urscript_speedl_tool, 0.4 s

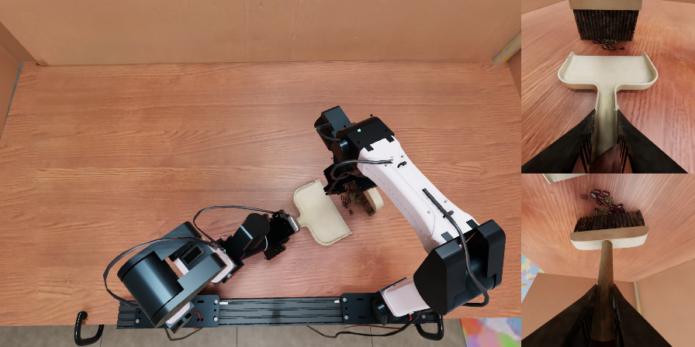R 270 711 288, 55 81 20, -33 -1 94, 20. L 79 870 181, 73 56 39, 46 1 -89, 26. Camera 897, 0 93 36, 100 0 0

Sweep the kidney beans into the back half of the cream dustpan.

speedl(in_tool([0.036, -0.002, -0.032, -0.03, 0.00, -0.12]), a=5) # right
rq_move(255) # right
speedl(in_tool([0.000, 0.000, 0.000, 0.00, 0.00, 0.00]), a=5) # left
rq_move(255) # left
